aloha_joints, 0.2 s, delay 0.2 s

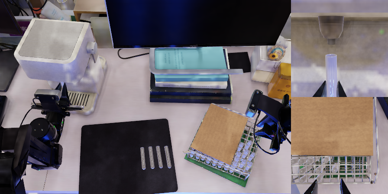R joints -9 99 89 -72 -26 -71, 354 -278 164, 17 41 -90, 91 -42 -3, 23. L joints 4 129 51 89 8 -1, 531 313 118, 99 -7 14, -8 -100 1, 10. Camera 3 -1 866, 54 4 -84, 2 -100 -4
[0.070, 2.246, 0.882, 1.560, 0.143, -0.024, 0.12, -0.159, 1.720, 1.562, -1.258, -0.462, -1.246, 0.27]

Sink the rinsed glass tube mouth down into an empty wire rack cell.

[-0.011, 1.989, 0.675, 1.343, -0.051, -0.102, 0.06, -0.143, 1.650, 1.469, -1.190, -0.649, -1.006, 0.36]
